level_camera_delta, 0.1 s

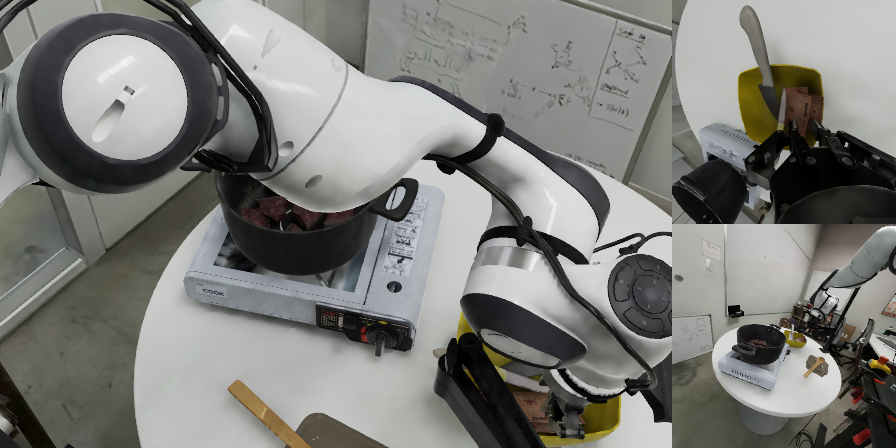R 250 815 470, 2 96 29, -6 29 -95, 26. Camera 941, 0 74 67, 100 0 0

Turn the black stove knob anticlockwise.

R498499499500500500499
